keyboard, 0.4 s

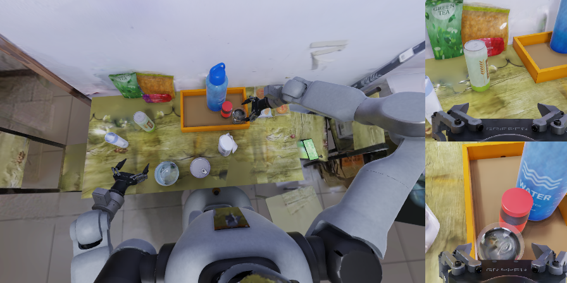R 157 849 383, -59 80 6, 9 -1 100, 90. L -326 766 114, 14 59 80, 98 2 -19, 102. Camera 957, 0 97 26, 100 -1 0

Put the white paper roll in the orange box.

R> d25 r34 s3
